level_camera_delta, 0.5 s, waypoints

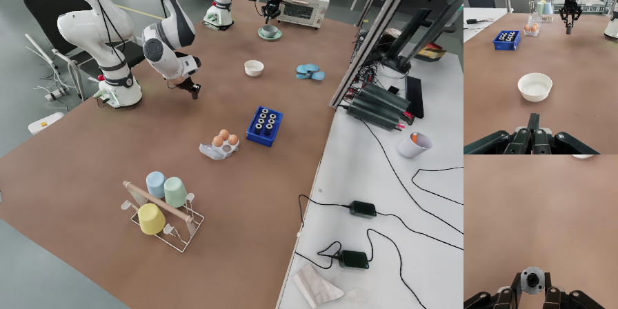R -147 657 833, 24 82 51, 92 -2 -40, 30. L 254 567 1428, -32 50 -80, -93 0 37, 0. Camera 769, 5 82 58, 100 -6 0

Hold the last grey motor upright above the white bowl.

R611469624492494505470 L500500500500500500501
